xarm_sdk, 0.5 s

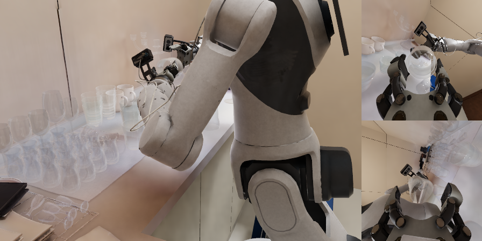R 396 -214 267, 36 93 -12, 25 -21 -94, 107. L 358 -121 260, 33 -92 20, -83 -19 52, 69. Camera -185 946 509, 39 -85 -35, -91 -41 -1
right.set_servo_cartesian([395.9, -213.8, 266.9, -97.0, -17.9, -18.9])
right.set_gripper_position(758)
left.set_servo_cartesian([357.7, -121.3, 260.3, 69.4, -56.0, 36.9])
left.set_gripper_position(484)

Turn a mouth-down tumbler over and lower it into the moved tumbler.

right.set_servo_cartesian([367.0, -178.4, 292.6, -84.7, -8.5, -24.3])
right.set_gripper_position(762)
left.set_servo_cartesian([351.9, -87.2, 290.5, 54.3, -45.0, 51.4])
left.set_gripper_position(346)
